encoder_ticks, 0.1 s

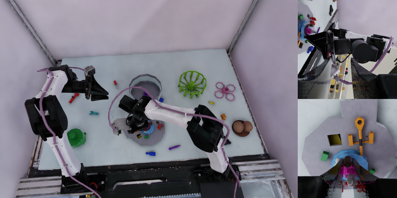R joints 56 117 91 -54 -13 -53, 232 37 60, -7 27 -96, 95 33 2, 10. L joints 6 124 101 -90 76 21, 353 183 207, 1 -98 -21, 3 -21 98, 29. Camera -91 5 923, 49 -2 -87, -7 -100 -1
2681,3384,3088,1437,1905,1441,10,2116,3454,3199,1021,2908,2289,29

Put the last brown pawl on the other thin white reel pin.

2681,3385,3096,1427,1904,1443,0,2116,3454,3199,1021,2908,2289,30
